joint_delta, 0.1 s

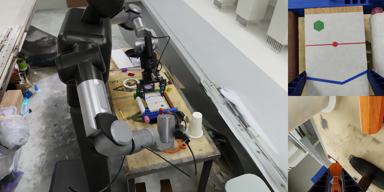R joints -22 -61 43 -100 -121 28 -40, 363 -103 66, 37 76 -54, -75 -10 -66, 19. L joints -63 59 -70 -127 65 56 86, 279 22 99, 8 -49 -87, -99 -16 0, 92. Camera 113 -981 905, 9 78 -62, 99 -12 0

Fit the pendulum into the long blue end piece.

R419472565511516530624481 L500500500500500500500459
